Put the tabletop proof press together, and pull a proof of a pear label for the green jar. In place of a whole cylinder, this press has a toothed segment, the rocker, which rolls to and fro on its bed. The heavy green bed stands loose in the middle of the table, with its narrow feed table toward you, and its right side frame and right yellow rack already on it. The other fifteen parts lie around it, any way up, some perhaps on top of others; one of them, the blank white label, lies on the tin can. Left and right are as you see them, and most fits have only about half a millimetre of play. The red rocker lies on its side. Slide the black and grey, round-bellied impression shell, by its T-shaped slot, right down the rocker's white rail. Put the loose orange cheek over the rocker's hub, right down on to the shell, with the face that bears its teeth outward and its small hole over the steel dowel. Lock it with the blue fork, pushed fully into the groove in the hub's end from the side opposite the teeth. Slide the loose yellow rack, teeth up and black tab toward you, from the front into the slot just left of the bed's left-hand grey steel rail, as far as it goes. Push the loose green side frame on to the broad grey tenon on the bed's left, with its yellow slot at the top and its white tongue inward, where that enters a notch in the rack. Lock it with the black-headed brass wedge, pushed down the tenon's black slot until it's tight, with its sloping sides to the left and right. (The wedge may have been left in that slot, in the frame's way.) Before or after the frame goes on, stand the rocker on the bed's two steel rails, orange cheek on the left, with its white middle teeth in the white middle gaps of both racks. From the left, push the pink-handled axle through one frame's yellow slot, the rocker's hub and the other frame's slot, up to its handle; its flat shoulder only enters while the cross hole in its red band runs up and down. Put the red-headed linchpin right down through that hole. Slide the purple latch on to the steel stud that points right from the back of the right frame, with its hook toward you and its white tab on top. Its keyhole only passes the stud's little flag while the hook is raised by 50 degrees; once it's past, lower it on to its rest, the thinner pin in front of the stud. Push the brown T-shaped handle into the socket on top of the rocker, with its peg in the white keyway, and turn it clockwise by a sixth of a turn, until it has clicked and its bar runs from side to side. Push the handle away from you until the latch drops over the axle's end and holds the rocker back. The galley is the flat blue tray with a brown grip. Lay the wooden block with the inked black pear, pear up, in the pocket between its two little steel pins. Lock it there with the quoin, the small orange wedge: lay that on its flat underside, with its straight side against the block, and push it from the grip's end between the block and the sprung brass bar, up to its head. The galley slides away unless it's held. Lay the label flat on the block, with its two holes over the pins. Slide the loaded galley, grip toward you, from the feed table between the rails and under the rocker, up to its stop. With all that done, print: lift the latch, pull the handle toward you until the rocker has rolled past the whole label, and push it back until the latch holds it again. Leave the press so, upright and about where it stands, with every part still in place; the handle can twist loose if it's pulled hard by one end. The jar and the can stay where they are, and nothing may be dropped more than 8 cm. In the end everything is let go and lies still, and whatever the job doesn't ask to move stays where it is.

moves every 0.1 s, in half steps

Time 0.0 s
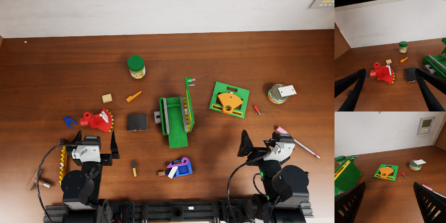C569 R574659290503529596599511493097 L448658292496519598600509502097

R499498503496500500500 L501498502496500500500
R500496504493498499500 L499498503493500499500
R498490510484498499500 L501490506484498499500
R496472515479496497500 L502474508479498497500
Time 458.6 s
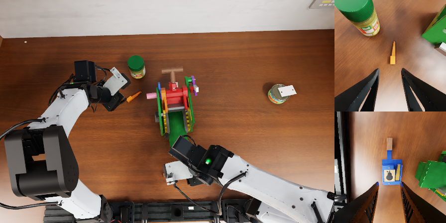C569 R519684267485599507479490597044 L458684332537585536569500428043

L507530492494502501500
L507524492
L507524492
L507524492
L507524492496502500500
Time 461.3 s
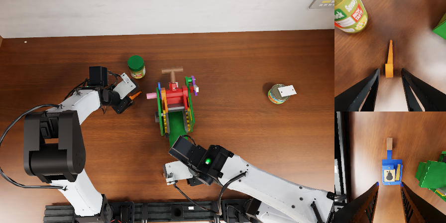C569 R519684267485599507479490597044 L463697333538586533567499426043

L498498505
L498498505
L498498505
L498498505
L498498505
L498498505
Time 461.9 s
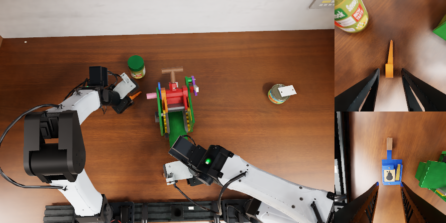C569 R519684267485599507479490597044 L463697333538586533568498427043

L498498505
L498498505
L498498505
L500498504
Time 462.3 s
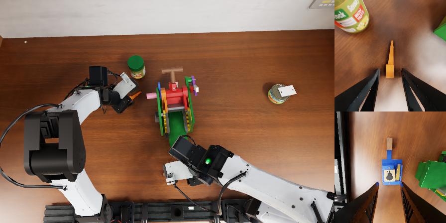C569 R519684267485599507479490597044 L463697334538586533568498427043

hold
hold
hold
L500498500501500502460
L498498501501500502460
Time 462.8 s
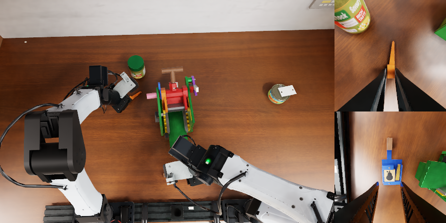C569 R519684267485599507479490597044 L462697334538586534568499427015

L499500498500500500483
L501498497500500500488
L501498497500500500488
L501498497500500500488
L502498499
L501498497
L501500497
hold
R509490500500504500500 L502494499
R516480501500506500500 L500488500503500501490
R533456504501514502500 L501470502504500500490
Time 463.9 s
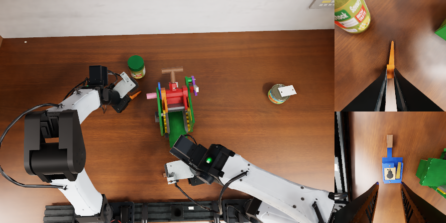C569 R521683267487599506481491598044 L462697334538586534569498427013

R545434507504518505500 L501450502507502501490
R558414510505524506500 L500414504509502500490
R566404513504530505500 L500382513513502500490
R564410514504530505500 L501350526520502500490
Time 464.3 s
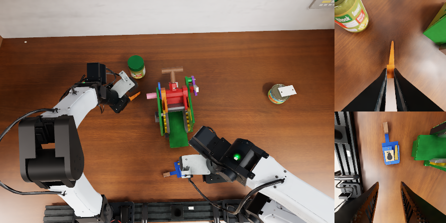C569 R533669268488599508495491599044 L462689331537588530569495427013

R555418514505526506500 L501334530522500500490
R539444508504518505500 L502346523520502500490
R524462504504510503500 L505362515517502499490
R515476499 L506386508515502499490
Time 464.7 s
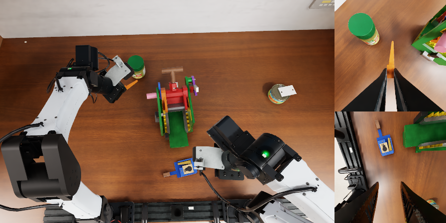C569 R539660269488599511506490599044 L462670333537587533568498427013

R510486498 L514400487513506498490
R505490497 L520404466511510499490
R503494496 L517420474513510498490
R503494496 L522434467515514499490
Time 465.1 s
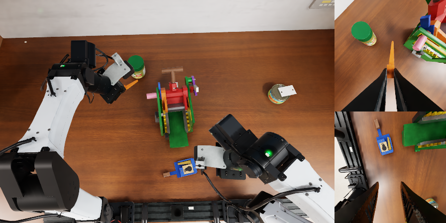C569 R540660270488599511507490599044 L464661328537587532567498426013

R503494496 L527450450513518498490
R502494495 L534462431510520498490
R501494497 L534476418505522497490
L536486412503524496490
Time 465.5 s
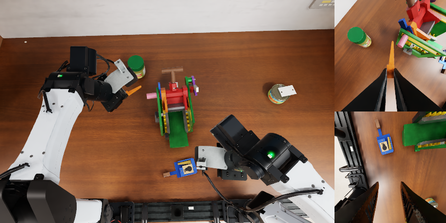C569 R540659269488599511506489599044 L468656318539587531561501421013

L537490410503524496490
L537490410503524496490
L537488410503524496490
L536490412503524496490
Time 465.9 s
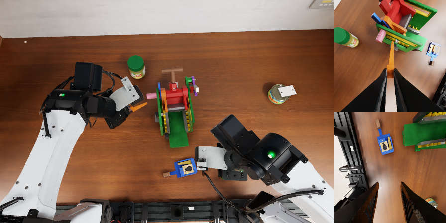C569 R540659269488599511506490599044 L472656303542587526553500415013

L536494412502524495490
L537496410502522495490
L535496410500522496490
L534506413500522496490
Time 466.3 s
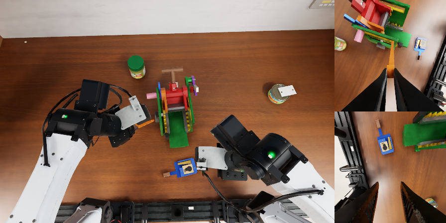C569 R540659269488599511506490599044 L477655290544587521543500410013

L533518416500520496490
L527524425498518496490
L524538438500514496490
L521552446500512496490
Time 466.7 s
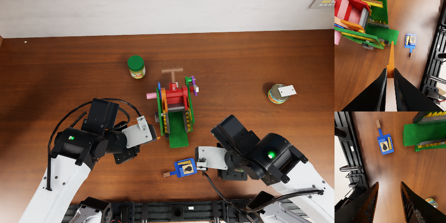C569 R540659269488599511506490599044 L481661278546587517534500406013

L517556448498510496490
L515562453498508496490
L516568459500506496490
L513574458496506497490
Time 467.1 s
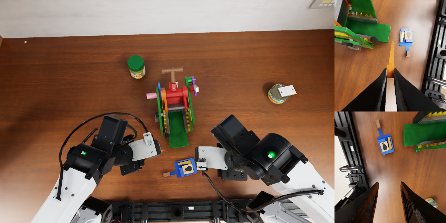C569 R540659269488599511506490599044 L484672271548586514529500404013

L511576457496506500490
L512576459497506499490
L510572460
L512564465498504501490
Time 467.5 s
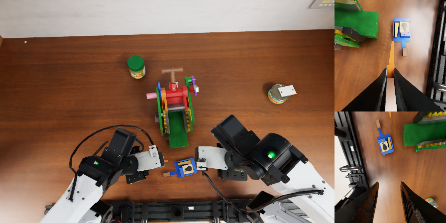C569 R540659269488599511506490599044 L486684265549587512525499403013

L514552473
L515544480
L508540481496500500490
L508534485
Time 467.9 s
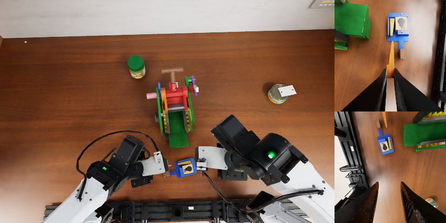C569 R540659269488599511506490599044 L489690263549586512523500403013

L510526489
L511522490
L508520489
L506520490
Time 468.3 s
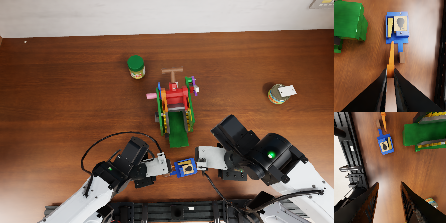C569 R540659269488599511506490599044 L492693263550586511523499403013

L507518492
L508516494
L504512494
L499510494
